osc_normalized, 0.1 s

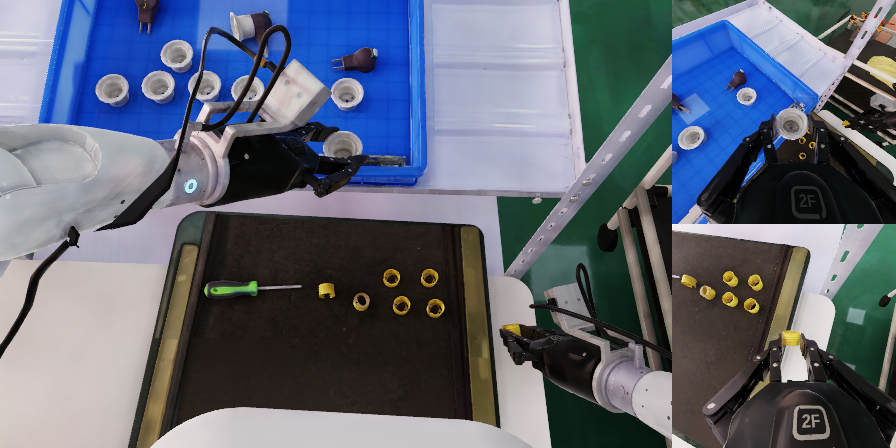R 494 -298 99, 46 30 -84, 33 -93 -15, 24. L 626 -12 411, 56 -55 -62, -69 -72 1, 48. Camera 222 -29 1033, 43 3 -90, 7 -100 0

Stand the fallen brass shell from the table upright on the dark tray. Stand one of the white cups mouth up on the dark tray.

[-0.007, 0.011, 0.012, 0.020, -0.101, 0.010, 0.78, -0.048, -0.035, -0.030, 0.003, 0.023, -0.023, 0.32]
